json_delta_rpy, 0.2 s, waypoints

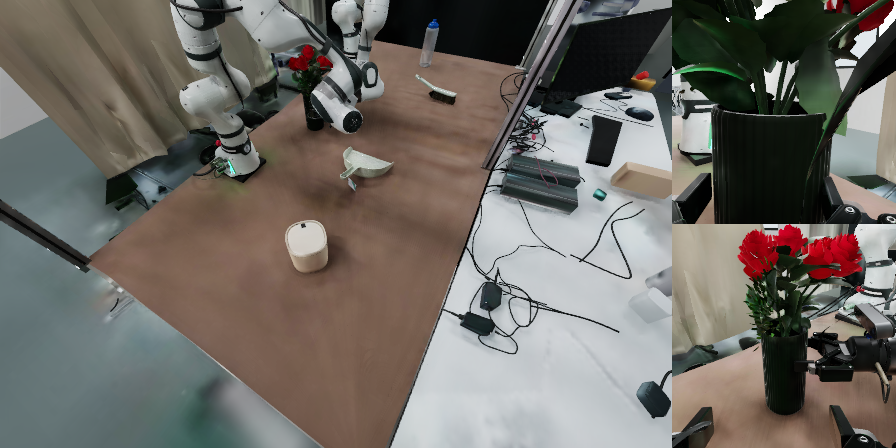R 284 -251 238, -72 61 -33, 65 76 1, 88. L 119 -68 139, -69 -73 0, -73 69 0, 85. Camera 887 -1142 830, -33 51 -79, 86 51 -3

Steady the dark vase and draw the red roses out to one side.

{"right": {"position": {"x": -35.3, "y": 47.6, "z": -2.4}, "rotation": {"roll": 3.7, "pitch": 6.7, "yaw": 1.0}}, "left": {"position": {"x": -1.8, "y": 1.4, "z": -3.8}, "rotation": {"roll": 0.7, "pitch": -0.1, "yaw": -0.5}, "grip": 0.50}}
